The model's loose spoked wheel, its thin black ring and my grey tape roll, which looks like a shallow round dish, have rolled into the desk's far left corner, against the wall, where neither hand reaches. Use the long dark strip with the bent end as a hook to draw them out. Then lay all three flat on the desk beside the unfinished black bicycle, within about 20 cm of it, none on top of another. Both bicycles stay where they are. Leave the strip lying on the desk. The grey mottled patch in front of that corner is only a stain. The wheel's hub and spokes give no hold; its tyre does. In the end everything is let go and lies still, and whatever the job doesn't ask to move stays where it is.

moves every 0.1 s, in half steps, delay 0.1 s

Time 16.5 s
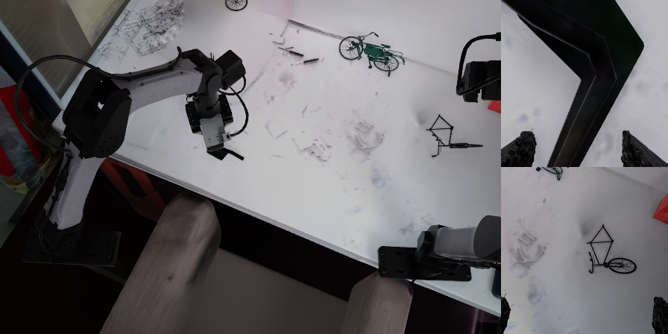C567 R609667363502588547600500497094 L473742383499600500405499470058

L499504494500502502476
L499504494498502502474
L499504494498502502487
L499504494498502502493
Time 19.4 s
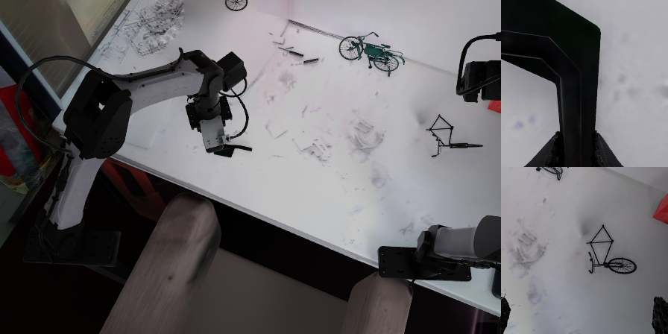C567 R609667363502588547600500497094 L472742382497600499404497472020

L503494505
L506494507
L506494507
L504494509502492498490
L500496510502488498490
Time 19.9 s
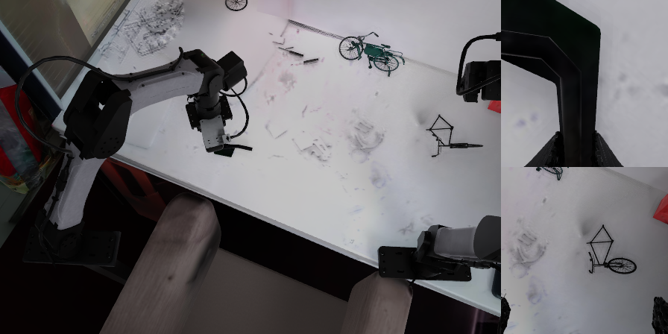C567 R609667363502588547600500497094 L473741382498600499404497472020

L497498515502474498490
L494500518500460500490
L490498531500438500490
L486498540500422500490
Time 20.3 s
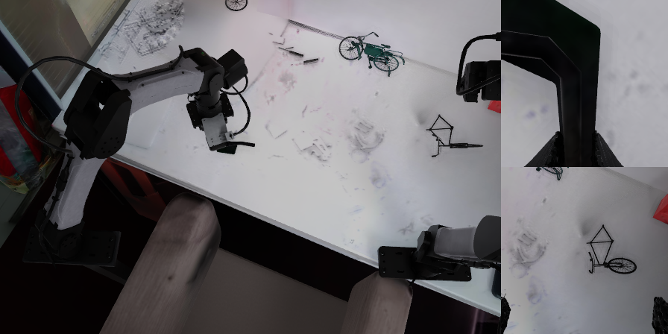C567 R609667363502588547600500497094 L474740383499600500407499464020

L477500546498408500490
L475500546498398500490
L475500546498394502490
L477502544497390503490
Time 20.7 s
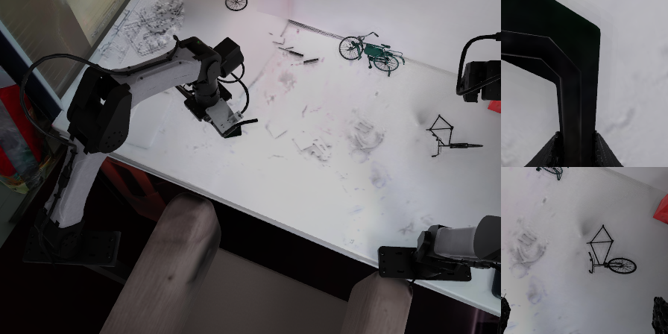C567 R609667363502588547600500497094 L472740390500600501428500431020

L479502543497390503490
L477506544497388503490
L474508542496388501490
L474508542496388501490
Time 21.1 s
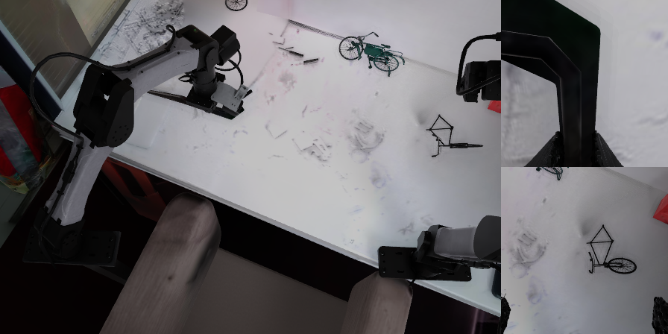C567 R609667363502588547600500497094 L471739397500600500463500407020

L476508542498392500490
L478508541498396502490
L480508533498408502490
L481508528498420502490
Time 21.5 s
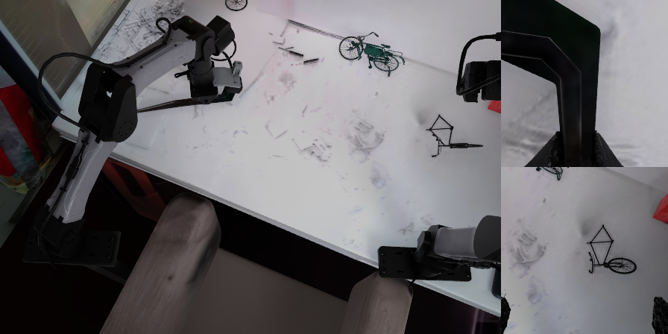C567 R609667363502588547600500497094 L469740404500600500517500401020

L481508518497438503490
L483506516498454502490
L486506511498468502490
L489504506498478500490
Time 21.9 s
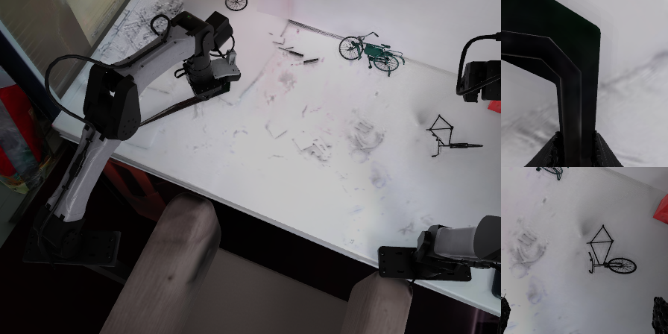C567 R609667363502588547600500497094 L468741407499600500540500409020

L491504508500484500490
L491504508500488500490
L491506508500490500519
L491504508500492500519
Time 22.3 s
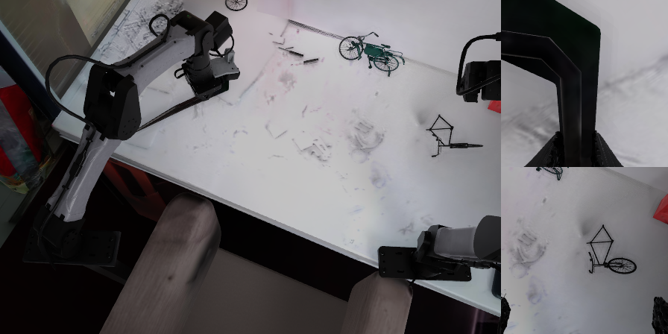C567 R609667363502588547600500497094 L468741407499600499546499411020

L495504505500494500517
L498504502
L502504500
L502504500
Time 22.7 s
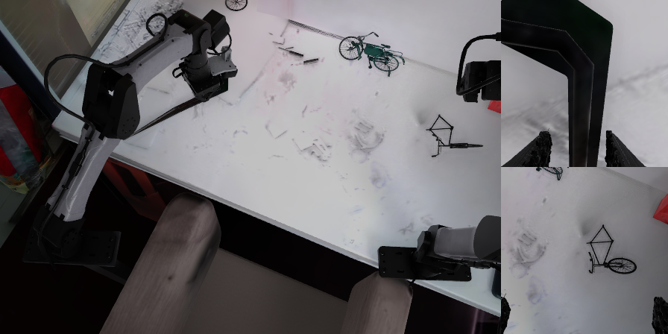C567 R609667363502588547600500497094 L466741408499600499550499413038

L500488498
L498472498
L488438490503502497540
L476410483503502495540
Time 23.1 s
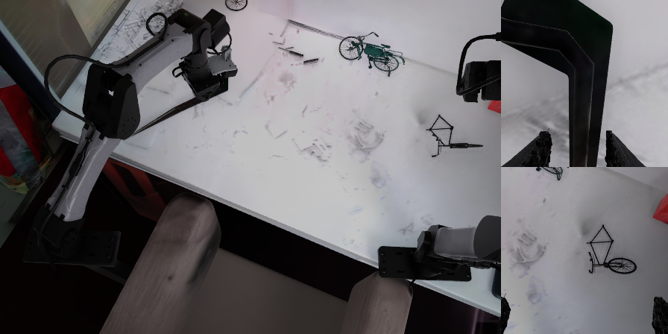C567 R609667363502588547600500497094 L466740408499600499550499413047

L440404459514498481538
L412396443526496466518
L398402442542494448509
L418412481561496432500
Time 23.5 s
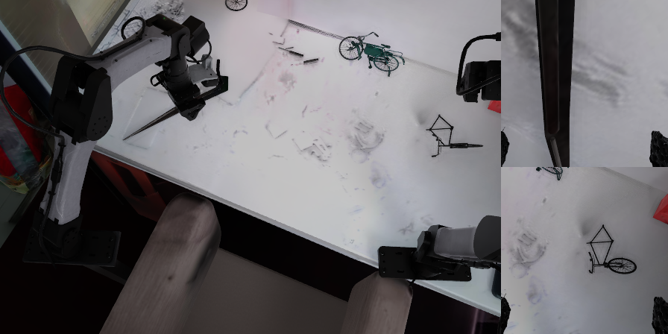C567 R609667363502588547600500497094 L452734394501600493554494416093

L428434489567498429500
L432448486567500431500
L433446482567502433500
L430438480570504434500
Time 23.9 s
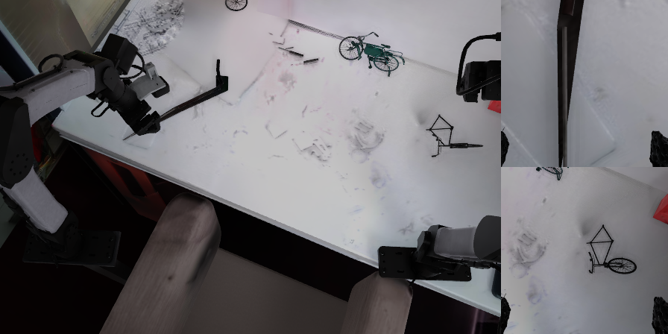C567 R609667363502588547600500497094 L432728382528595514562493422093

L437434483569506438500
L442438479566510445500
L467446487555514460500
L486454491547518472500
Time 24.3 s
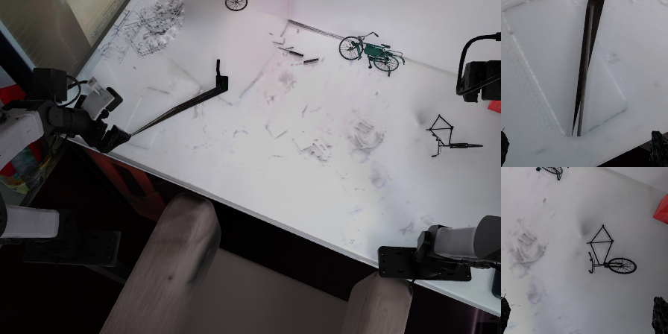C567 R609667363502588547600500497094 L417724376550579536568491427093

L506460501539520483500
L515468503533518491500
L513474505528514496500
L511478506526512499500
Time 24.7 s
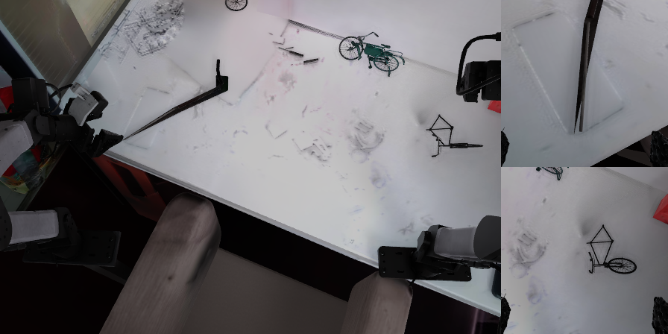C567 R609667363502588547600500497094 L415722374558570541565491424093

L509480504524510499500
L507480505522510499500
L506482507518508500500
L502488508515504501500
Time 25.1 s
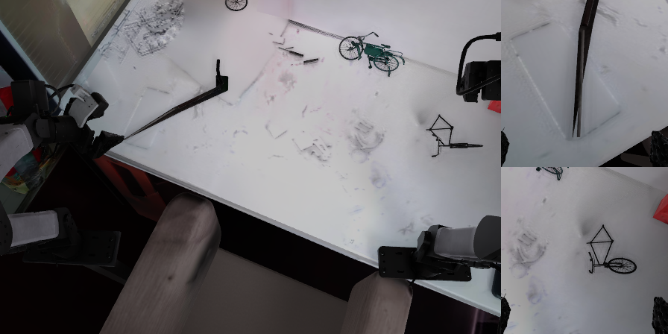C567 R609667363502588547600500497094 L416720374560567543562495421093

L499496504508502500500
L498498502
hold
hold
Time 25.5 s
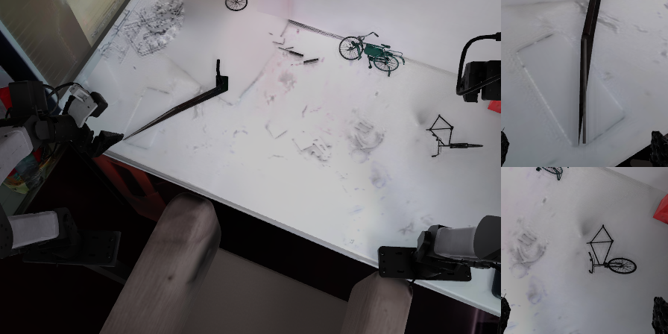C567 R609667363502588547600500497094 L416719375561565546560499420093

hold
hold
L504502518506496499460
L509500535512494498460
L524518548517494492461
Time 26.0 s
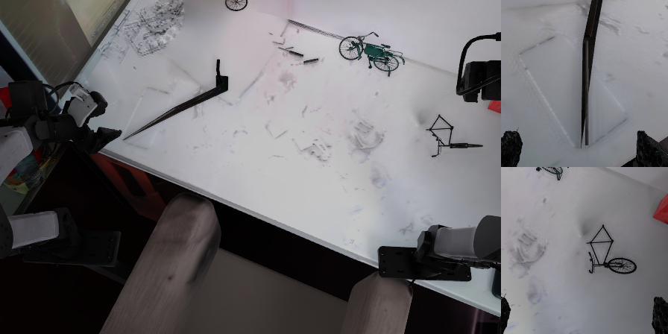C567 R609667363502588547600500497094 L416719376561564546560500420076

L538536555516494488481
L547558547510496488490
L547558547510496490500
L535554538507494494500
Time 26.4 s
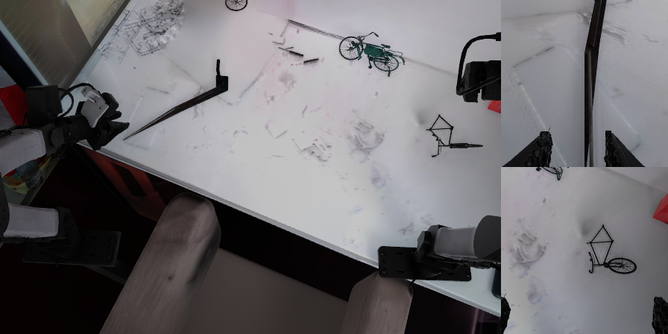C567 R609667363502588547600500497094 L421725380564559549560502420037

L522554528503494497500
L510546520502492500500
L507544515500494500500
L504538509500494502500
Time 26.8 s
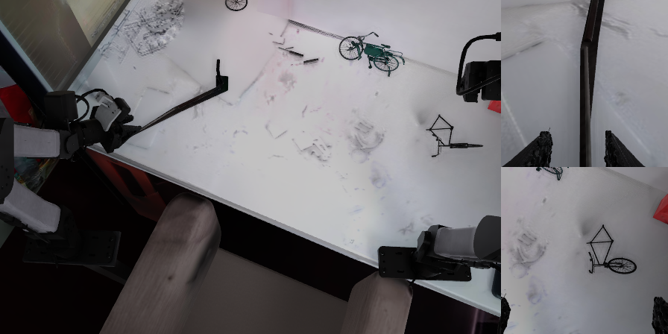C567 R609667363502588547600500497094 L426735383566556549559501419037

L504536507498494502500
L502536502497494503500
L502540498492494502500
L501532496492494502500
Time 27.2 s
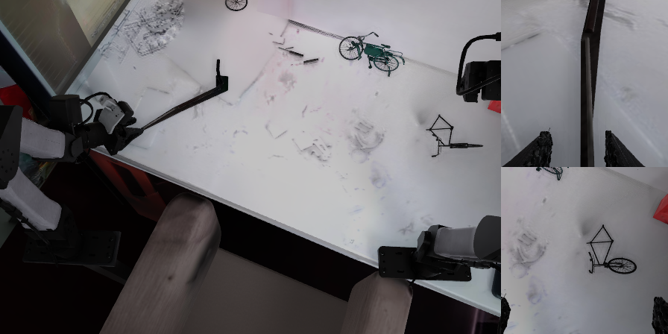C567 R609667363502588547600500497094 L427738384567556549559501419037

L502524498492494502500
L502516500495494503500
L502514500495494503500
L500516498493494504500
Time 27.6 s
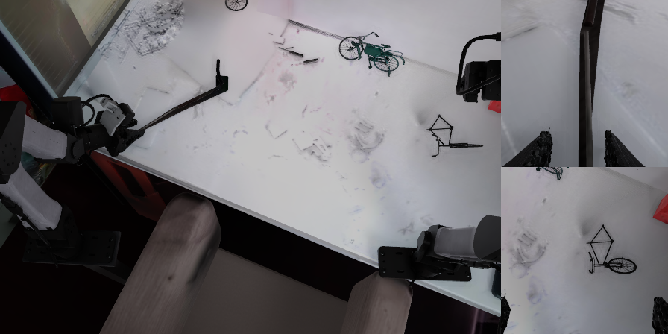C567 R609667363502588547600500497094 L427740384566556549559501419037

L500516498492494502500
L500514498494496501500
L500512498
L497512497
